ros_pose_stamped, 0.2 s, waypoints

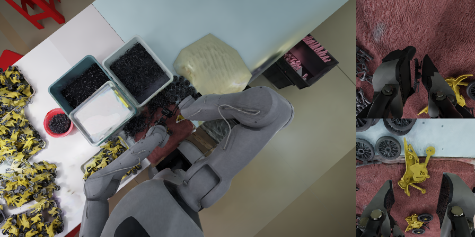R 228 -389 76, 0 -1 -100, -100 -4 0, 49. L 288 -223 30, 25 -19 -95, -93 -33 -18, 7. Camera 206 -293 930, 4 -3 -100, -64 -77 0
right_pose: {position: {x: 0.2275, y: -0.3891, z: 0.0764}, orientation: {x: 0.719, y: -0.695, z: 0.005, w: 0.005}}
right_gripper: {position: 0.0495}
left_pose: {position: {x: 0.2877, y: -0.2227, z: 0.0299}, orientation: {x: 0.799, y: -0.579, z: 0.159, w: 0.006}}
left_gripper: {position: 0.0067}

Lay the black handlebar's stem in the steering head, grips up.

right_pose: {position: {x: 0.2275, y: -0.3892, z: 0.0764}, orientation: {x: 0.719, y: -0.695, z: 0.006, w: 0.006}}
right_gripper: {position: 0.0500}
left_pose: {position: {x: 0.2798, y: -0.2199, z: 0.0400}, orientation: {x: 0.800, y: -0.578, z: 0.163, w: 0.007}}
left_gripper: {position: 0.0000}
